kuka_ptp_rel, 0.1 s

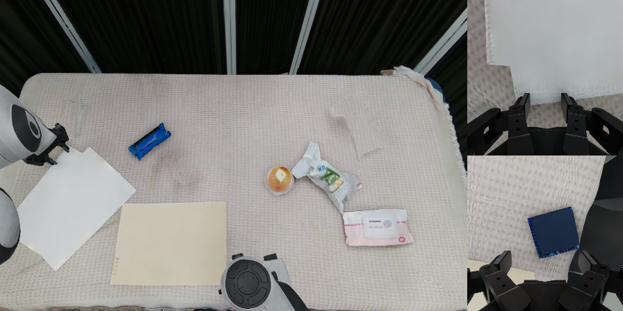R joints 30 0 12 -170 2 169 68, 232 -44 42, -2 -1 -100, -96 -29 3, 85. L joints 14 39 12 -108 -12 145 111, 564 527 18, -1 0 -100, -85 52 1, 40. Camera 237 -20 870, 38 2 -92, 6 -100 0

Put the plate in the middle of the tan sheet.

R: PTP_REL {A1 -0.37, A2 0.43, A3 -0.46, A4 -0.74, A5 -1.36, A6 1.32, A7 -2.64}
R: GRIP(85.0)
L: GRIP(40.2)
